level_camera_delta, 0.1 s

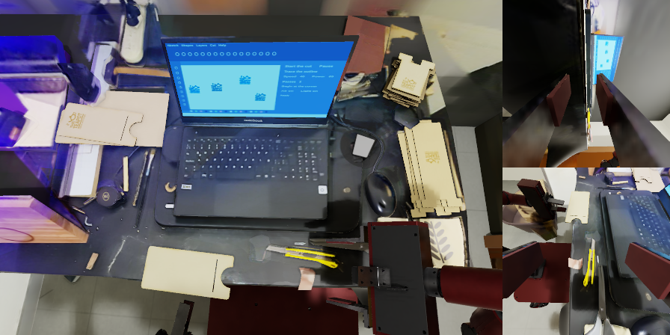R 116 540 -38, -70 71 4, 6 -1 100, 91. L -195 720 -134, 22 1 97, 2 -100 0, 29. Camera 717, -6 96 27, 100 6 0

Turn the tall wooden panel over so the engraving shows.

R500500500500500500501 L500500502500500500501
